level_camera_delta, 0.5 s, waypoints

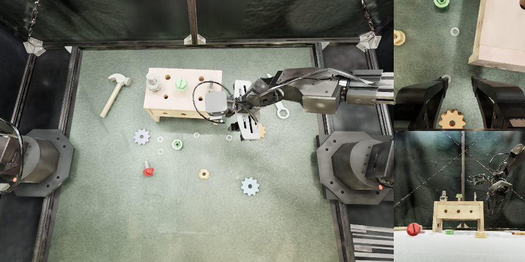R 69 569 171, -35 94 -4, -8 2 100, 31. L -379 384 66, 20 98 -1, 3 1 100, 49. Camera 645, -4 97 25, 100 5 0

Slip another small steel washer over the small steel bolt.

R506515500498501497499 L499501500500500499501
